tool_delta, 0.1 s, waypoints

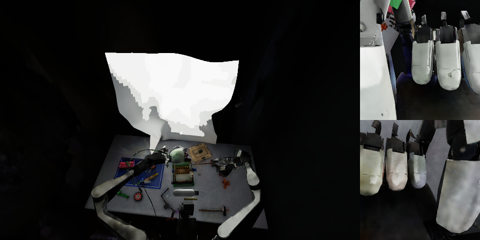R 271 1136 527, -54 43 73, 0 -86 50, 18, tips 44 94 68, 46 49 74, 26 76 6, 41 75 -7, 54 72 -21. L -4 991 527, 21 97 15, 97 -22 6, 11, tips 46 -89 65, 44 -51 67, 25 -71 7, 30 -78 -18, 50 -69 -22. Camera 1209, 0 77 64, 100 -1 0

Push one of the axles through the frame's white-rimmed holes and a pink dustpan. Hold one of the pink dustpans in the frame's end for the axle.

R500500500499500500482t500500500 L497511512502497501489i500500500
